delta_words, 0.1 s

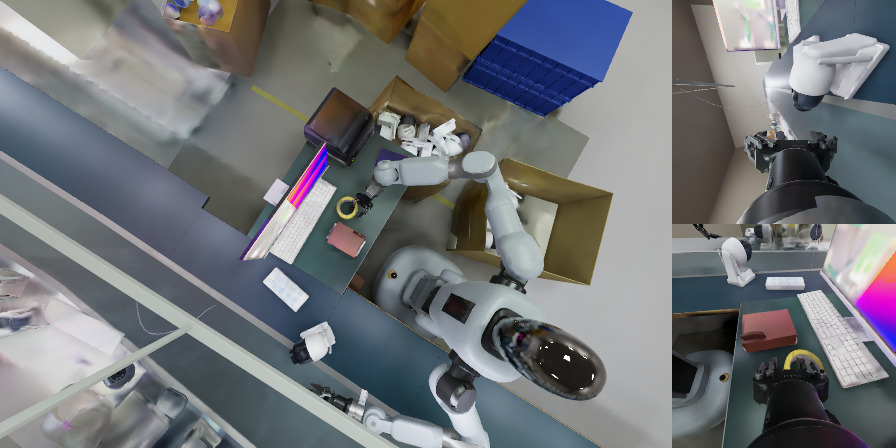R 82 1446 157, -42 76 -49, -75 1 66, 45. L -119 1303 -575, -91 24 35, 16 96 -24, 101. Camera 1528, 0 100 8, 100 0 0

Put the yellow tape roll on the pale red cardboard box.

R right 0 open 1 L left 6 down 59 away 9 cw 2 tipright 1 open 1
